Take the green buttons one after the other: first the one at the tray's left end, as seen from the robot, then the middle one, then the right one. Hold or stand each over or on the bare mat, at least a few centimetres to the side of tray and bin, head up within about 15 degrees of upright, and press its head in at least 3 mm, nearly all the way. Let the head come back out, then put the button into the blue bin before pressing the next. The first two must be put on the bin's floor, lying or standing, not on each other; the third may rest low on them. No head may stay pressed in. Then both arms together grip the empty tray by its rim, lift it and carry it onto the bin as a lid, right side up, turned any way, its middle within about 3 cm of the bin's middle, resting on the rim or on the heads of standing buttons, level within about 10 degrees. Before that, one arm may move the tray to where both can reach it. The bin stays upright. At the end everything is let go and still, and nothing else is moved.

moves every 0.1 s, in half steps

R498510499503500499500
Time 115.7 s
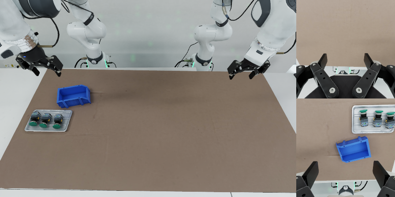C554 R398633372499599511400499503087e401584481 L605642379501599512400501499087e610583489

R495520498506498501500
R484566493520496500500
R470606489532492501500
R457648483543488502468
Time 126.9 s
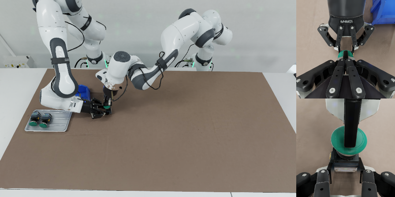C554 R443717382577562518524498403039e394595459 L441700382463593493479499598000e564623452

R500514500 L502530495499494497500
R501508498 L501526494498494499500
L502520495498494499500
L502516495500494500500
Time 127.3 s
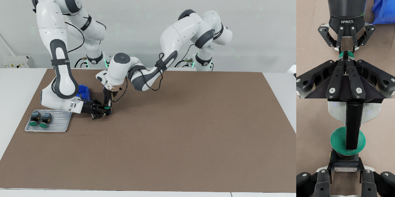C554 R443719382577562517524498403038e394595458 L441702381463592492479500598000e564624452

L504516495501494498500
L504516495501494498500
L504516495501494498500
L503514497
L503512497
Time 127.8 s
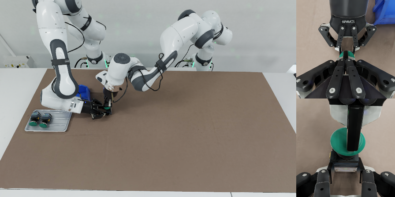C554 R443719382577562517524498403038e394595458 L441702381463592492477500597000e564624452

L504512500
L504512500
L504512500
L504512500
L504512500
L504512500
L504512500
L504510500
L504510500
R500502500 L504514500
R500504500 L504516500
R500506500 L504518500
R500506500 L504520500
R500506500 L504520500
R500506500 L504520500
R500506500 L504520500
R500506500 L504520500
R500506500 L504520500
R500506500 L504520500
R500506500 L504520500
R500506500 L504520500
R500506500 L504520500
R500506500 L504520500
R500506500 L504520500
R500506500 L504520500
R500506500 L504520500
R500504500 L504508500
L504496500
R500502500 L512468499
R500500500 L521442498
R498502499502500501540 L567438497
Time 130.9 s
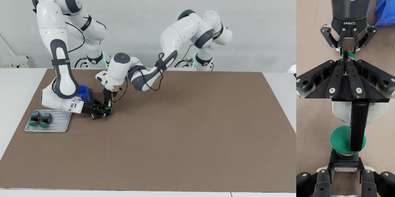C554 R443719381577562517524497403038e394595458 L441702380463592491476500597000e563624452

R497502501502500501540 L613440498
R497502501502500501540 L664446502
R497498503502500501532 L695448511
R494492504499500513520 L707452523
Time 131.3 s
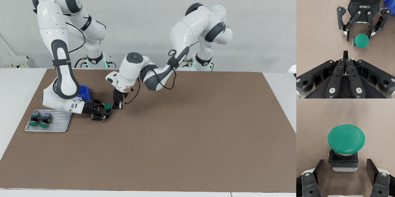C554 R444720381576563517524497403069e394595458 L455697374463592490474500597000e573615452

R494486504497500527508 L709458533501506498500
R498474505491500553500 L668466541
R499458513487500573500 L629472545
R503442519484500585500 L575476547
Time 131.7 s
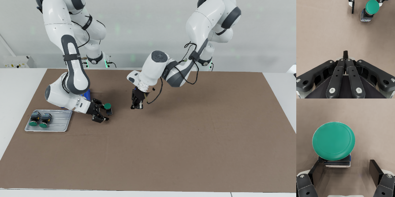C554 R444720378558580514524499403078e400592462 L482694373465593490474500597000e588601457

R501432527479502589500 L537480543
R494432528477502589500 L518480539501506503500
R488440527477502589500 L509480533501506503500
R483450523478504582500 L509478528500506504500
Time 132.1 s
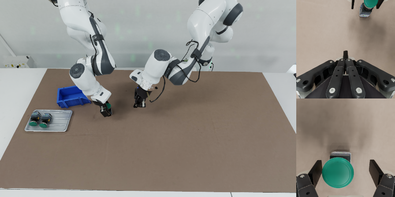C554 R446712380515599505525501403078e407586475 L484694375465593491475500597000e589599460

R482456516479504576500 L510476526500504504500
R482468511483504556500 L512478523
R478474510491504540500 L512484517
R473476505496504523500 L509490509
